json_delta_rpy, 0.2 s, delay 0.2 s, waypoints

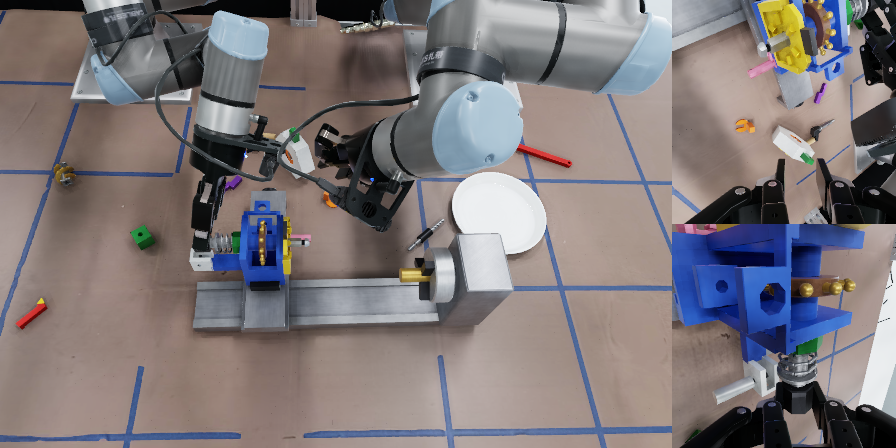R 527 -146 137, 62 -23 -75, 77 2 63, 27. L 455 52 228, -44 -38 -81, -24 -82 52, 28. Camera 869 17 792, -49 6 -87, 2 100 5

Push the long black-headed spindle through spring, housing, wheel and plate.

{"right": {"position": {"x": -0.3, "y": 3.8, "z": -0.6}, "rotation": {"roll": 0.0, "pitch": -0.5, "yaw": 0.0}, "grip": 0.00}, "left": {"position": {"x": -31.3, "y": 7.2, "z": 0.1}, "rotation": {"roll": -10.4, "pitch": -4.5, "yaw": -7.5}}}
